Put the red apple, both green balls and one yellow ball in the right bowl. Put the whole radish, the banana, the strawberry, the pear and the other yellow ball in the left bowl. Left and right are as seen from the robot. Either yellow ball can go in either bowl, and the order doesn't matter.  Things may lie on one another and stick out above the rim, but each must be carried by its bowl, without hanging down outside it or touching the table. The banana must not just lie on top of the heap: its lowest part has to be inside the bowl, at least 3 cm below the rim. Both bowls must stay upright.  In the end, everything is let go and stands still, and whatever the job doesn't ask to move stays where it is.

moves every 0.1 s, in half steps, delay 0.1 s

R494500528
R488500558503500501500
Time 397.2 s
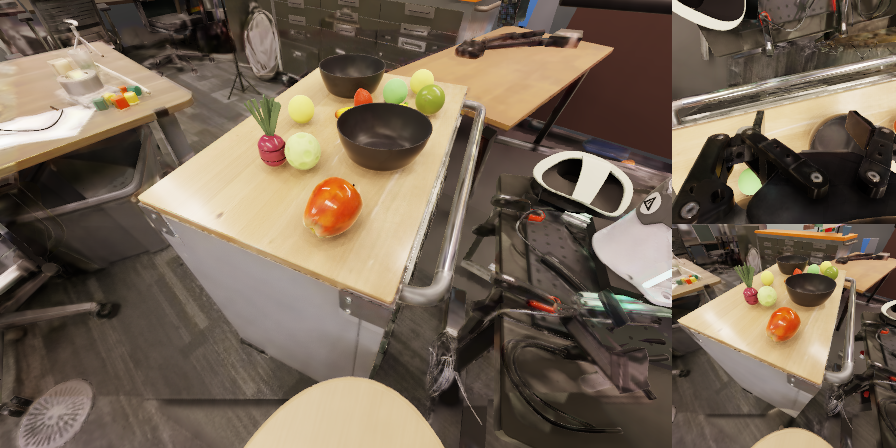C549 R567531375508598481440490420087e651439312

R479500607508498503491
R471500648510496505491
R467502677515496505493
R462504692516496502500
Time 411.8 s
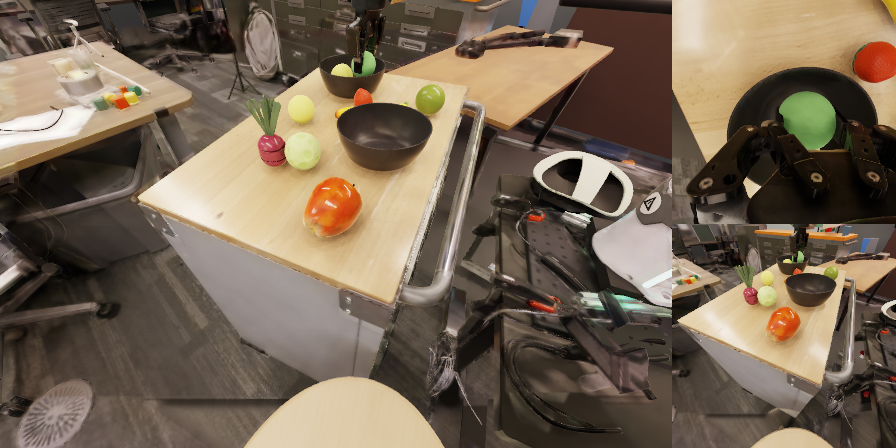C549 R517564436500600500443500418051e592457352

hold
R497518499
R491536499
R491550499
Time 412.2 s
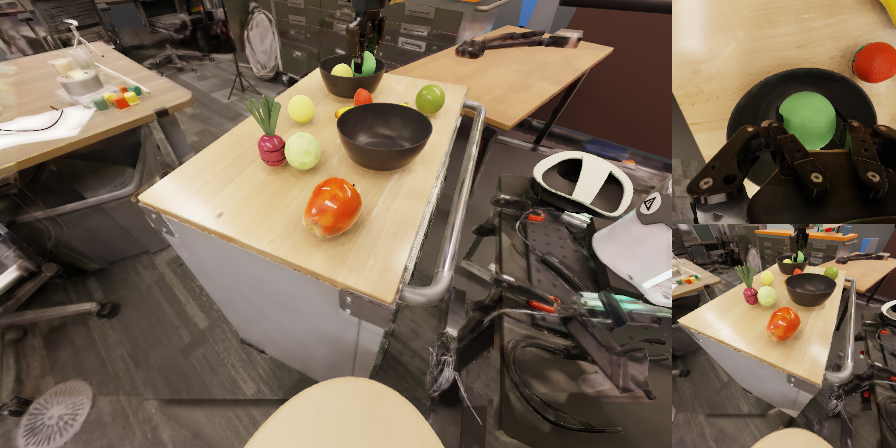C549 R517565436500600499443500418051e591457352

R490554502
R490540508503500503517
R491522510504500505517
R491508510504500505517
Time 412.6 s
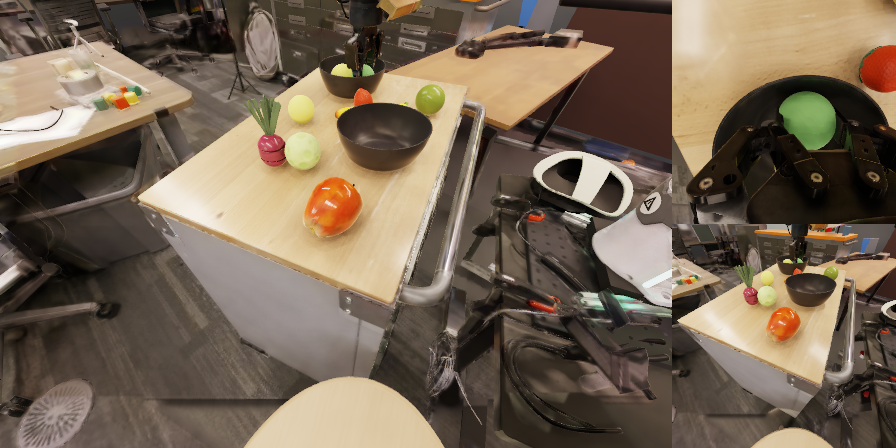C549 R517572434502600498443500418053e589459353

R490500508504500505512
R490498508504500505500
R491500505504500505500
R493470505
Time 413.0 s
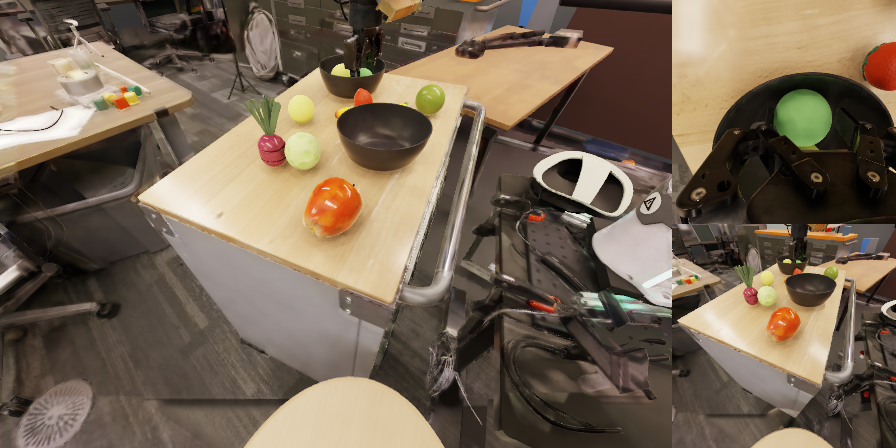C549 R517572435502600499443500418068e589460353

R496440501
R509408477501488502500
R524386452498478501500
R545406421497450497488
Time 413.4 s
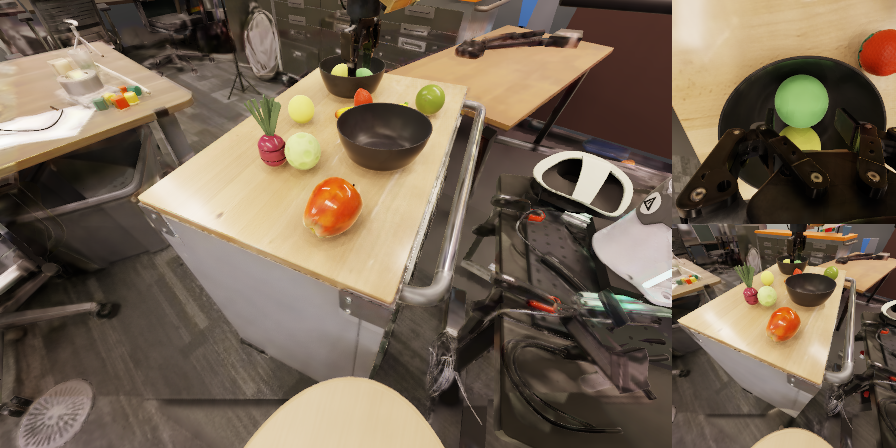C549 R514566436499600501444500417068e590458352

R560436400499426496488
R570470387498408494491
R573492384500400494500
R571498389500398496500
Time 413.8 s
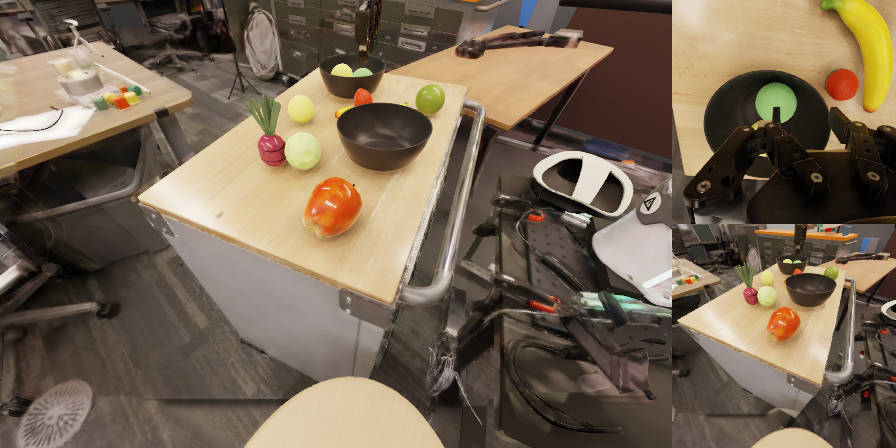C549 R518556426499600499474499403056e598450346

R569498394502398499500
R571500394503396501500
R573502389503396501500
R568528403503422501500
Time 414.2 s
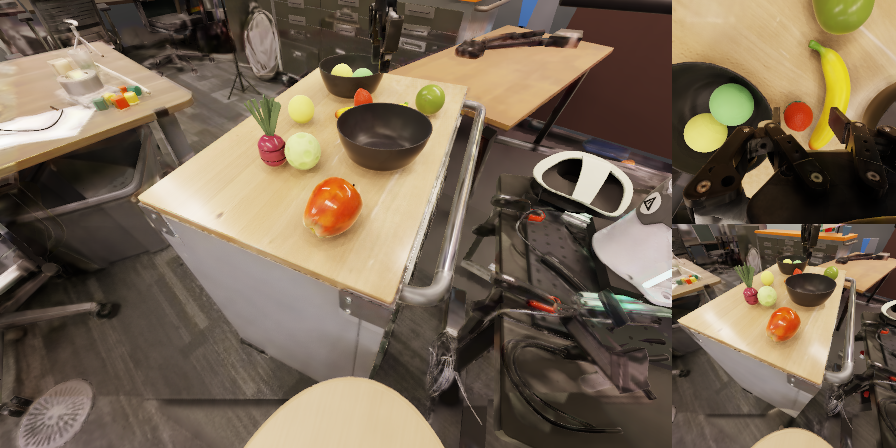C549 R524556412500600498524498403056e606445340

R559552420504450500500
R544546447504472500500
R533530468504482500500
R523510483503488501500
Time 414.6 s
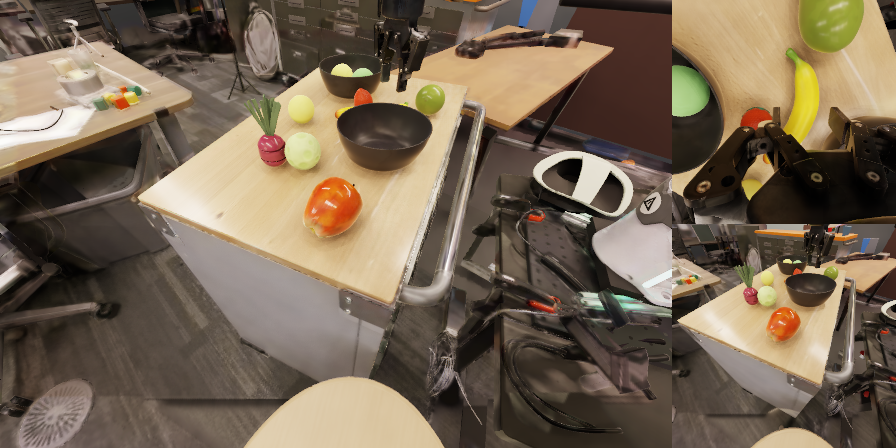C549 R530562402500600498546498411056e611442335

R518498491503490501500
R516494492503492501500
R514494492503494501500
R515496494503494501500
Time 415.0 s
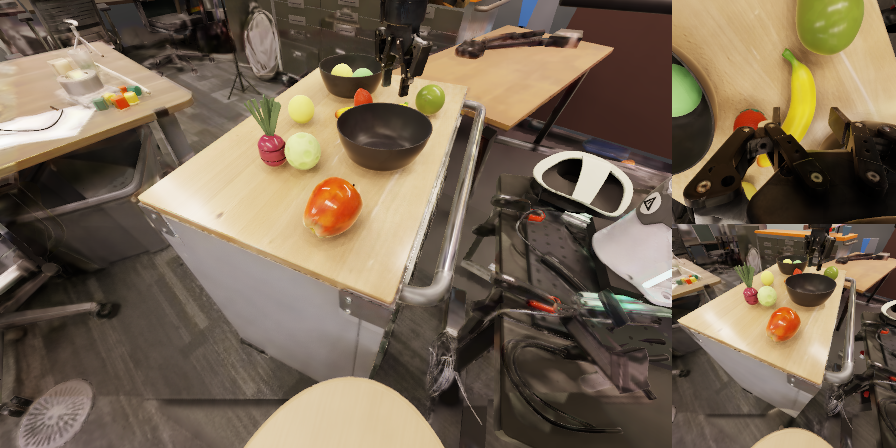C549 R531563401500600498548499412056e612442335

R511496496
R507498497
hold
hold
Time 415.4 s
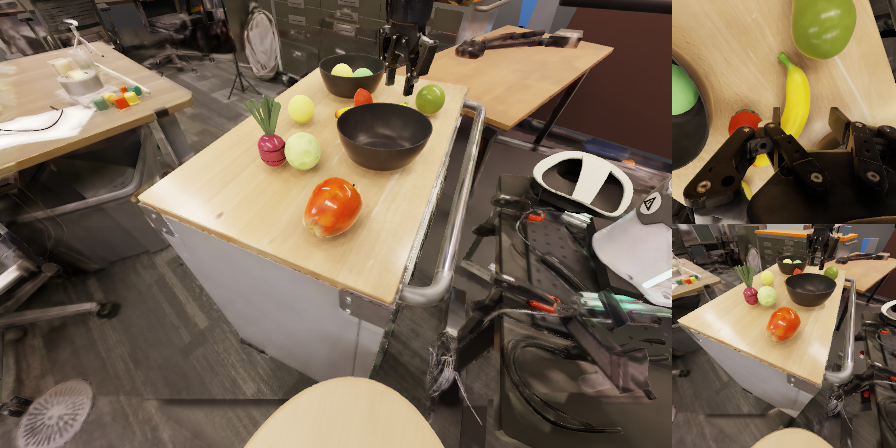C549 R533563400500600500550500414056e614441334

R497502503
R497502503
R497502503
R497502503
R497502503
R497502503
R497502503
R497502503
R496536501
R496570501
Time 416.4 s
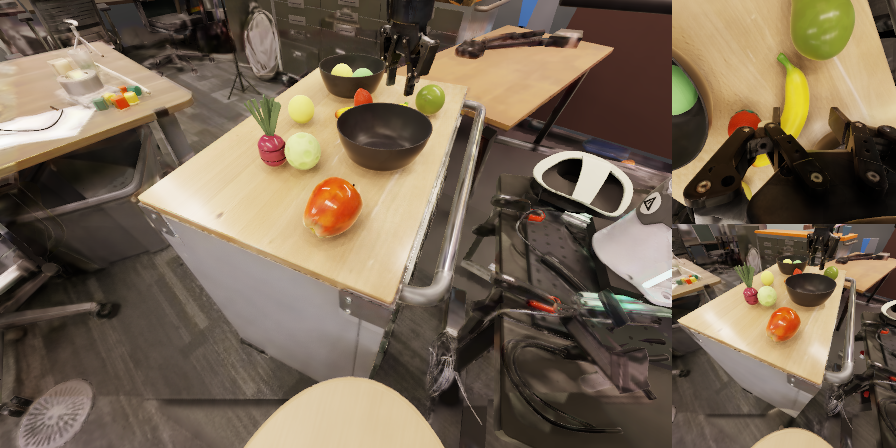C549 R533563400499600500550500414056e614441334

R497588499
R500594496
R500566496497502499460
R498536494498502501460
